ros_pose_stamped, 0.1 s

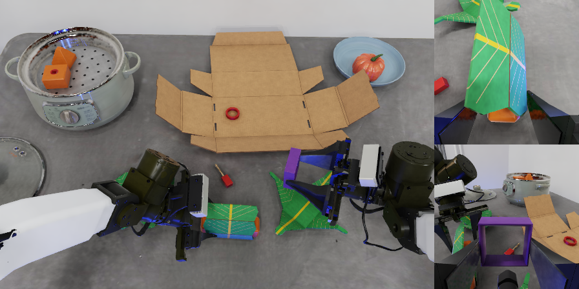R 322 -140 150, 34 93 -14, 94 -34 0, 53. L 272 10 39, 10 -67 -73, -99 3 -17, 50. Camera 1 9 689, 57 -1 -82, -1 -100 1
right_pose: {position: {x: 0.3224, y: -0.1398, z: 0.1498}, orientation: {x: -0.620, y: -0.433, z: -0.535, w: 0.378}}
right_gripper: {position: 0.0531}
left_pose: {position: {x: 0.2725, y: 0.0099, z: 0.0388}, orientation: {x: 0.626, y: -0.689, z: 0.305, w: 0.202}}
left_gripper: {position: 0.0504}

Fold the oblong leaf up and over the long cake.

right_pose: {position: {x: 0.3224, y: -0.1398, z: 0.1499}, orientation: {x: -0.619, y: -0.433, z: -0.535, w: 0.377}}
right_gripper: {position: 0.0118}
left_pose: {position: {x: 0.2713, y: 0.0094, z: 0.0302}, orientation: {x: 0.644, y: -0.676, z: 0.263, w: 0.242}}
left_gripper: {position: 0.0495}
